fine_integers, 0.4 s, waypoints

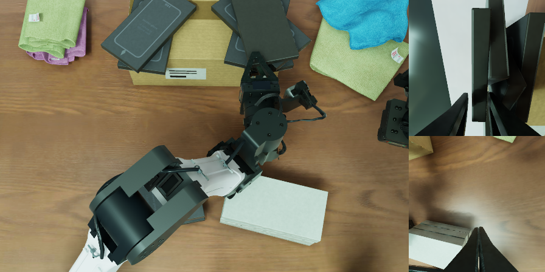R 307 -306 187, 26 18 -95, -16 -96 -23, 0. L 453 -85 174, 100 2 0, 0 0 -100, 25. Camera 32 11 904, 35 0 -94, 0 -100 0
30662,-30630,18747,-28991,2800,-3619,0,45310,-8490,17420,-12229,11917,-11917,2461

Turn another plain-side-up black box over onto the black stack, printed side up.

30669,-30607,18754,-28991,2800,-3619,0,45469,-8274,17420,-12251,11881,-11882,2089
